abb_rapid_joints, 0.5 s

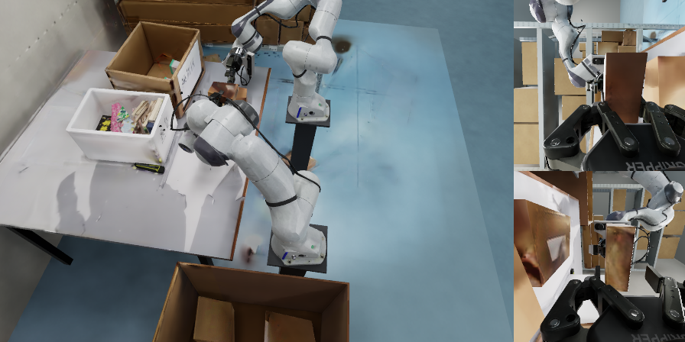R joints 71 -58 -108 -146 27 118 -43, 381 -324 210, 6 100 -1, -1 1 100, 69. L joints -14 39 -28 -111 -100 116 60, 386 -217 209, -26 -97 1, -1 -1 -100, 43. Camera 59 884 1256, 8 -55 -83, -99 -14 0
T_ROB_R: MoveAbsJ [71.4,-57.8,-108.1,-146.4,27.3,117.7,-43.1], vmax, fine, tool0;
T_ROB_R: g_MoveTo 69.0;
T_ROB_L: MoveAbsJ [-14.3,38.5,-28.1,-110.9,-100.1,115.7,60.2], vmax, fine, tool0;
T_ROB_L: g_MoveTo 42.7;

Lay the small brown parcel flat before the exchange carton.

T_ROB_R: MoveAbsJ [71.0,-57.4,-107.8,-146.6,27.1,117.7,-43.0], vmax, fine, tool0;
T_ROB_R: g_MoveTo 69.4;
T_ROB_L: MoveAbsJ [-14.3,38.5,-28.3,-110.9,-100.1,115.7,60.2], vmax, fine, tool0;
T_ROB_L: g_MoveTo 4.0;
